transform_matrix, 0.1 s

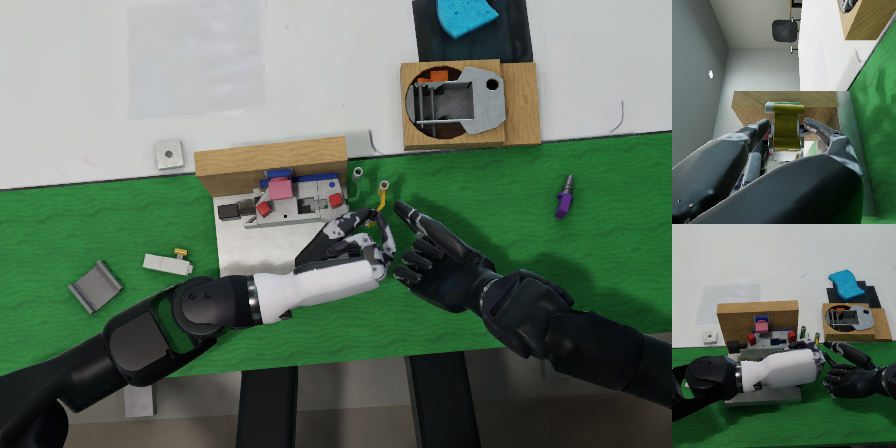R 466 -65 99, 72 69 0, 0 0 -100, 33, tips 6 95 173, 8 146 187, -6 94 121, -25 98 124, -43 98 120. L 457 -32 125, 89 -38 -26, -39 -92 2, 6, tips 5 122 161, 5 155 166, 14 113 108, 34 116 106, 51 119 104. Camera 306 23 1218, 13 -1 -99, -5 -100 0
right matrix: 0.695 0.002 0.719 0.466 -0.719 0.003 0.695 -0.065 -0.001 -1.000 0.004 0.099; gripper: 0.033; thumb: 0.006 0.095 0.173; index: 0.008 0.146 0.187; middle: -0.006 0.094 0.121; ring: -0.025 0.098 0.124; little: -0.043 0.098 0.120
left matrix: 0.243 -0.386 0.890 0.457 -0.085 -0.922 -0.376 -0.032 0.966 0.016 -0.257 0.125; gripper: 0.006; thumb: 0.005 0.122 0.161; index: 0.005 0.155 0.166; middle: 0.014 0.113 0.108; ring: 0.034 0.116 0.106; little: 0.051 0.119 0.104

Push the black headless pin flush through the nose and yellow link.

right matrix: 0.705 0.000 0.709 0.465 -0.709 -0.001 0.705 -0.064 0.001 -1.000 -0.001 0.098; gripper: 0.040; index: 0.008 0.145 0.187
left matrix: 0.244 -0.385 0.890 0.457 -0.087 -0.923 -0.376 -0.032 0.966 0.015 -0.258 0.125; gripper: 0.020; thumb: 0.005 0.121 0.161
